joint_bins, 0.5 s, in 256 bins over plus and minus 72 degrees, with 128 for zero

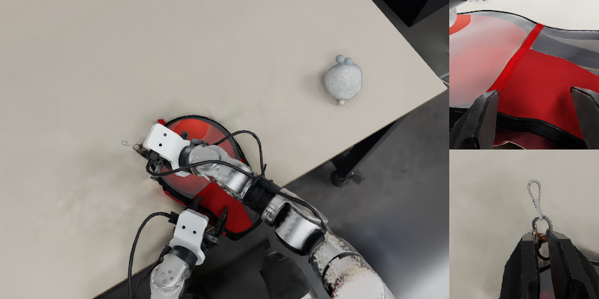R joints -45 -11 23 40 21 20 18, 439 -15 42, 72 54 -43, 60 -80 -1, 7. L joints -11 14 -35 -10 -12 30 -20, 273 -74 35, 49 -80 -35, -84 -54 4, 50. Camera 110 3 844, 29 -18 -94, -54 -84 0

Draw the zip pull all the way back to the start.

120 117 145 107 128 160 150 0 128 128 128 129 128 127 128 157
